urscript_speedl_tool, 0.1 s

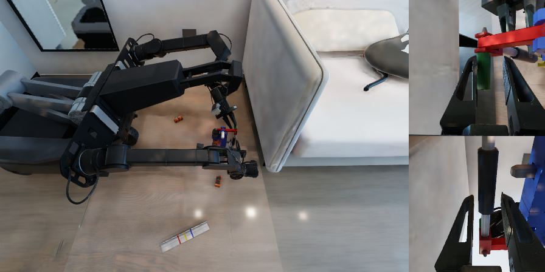R 157 836 611, 4 4 100, -100 -1 4, 25. L 147 758 652, 45 50 -74, -72 69 3, 23. Camera 980, 1 79 61, 100 -1 0

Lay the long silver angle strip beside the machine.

speedl(in_tool([0.002, 0.001, -0.109, 0.00, 0.00, 0.00]), a=5) # right
rq_move(191) # right
speedl(in_tool([0.004, 0.001, -0.110, 0.00, 0.00, 0.00]), a=5) # left
rq_move(197) # left
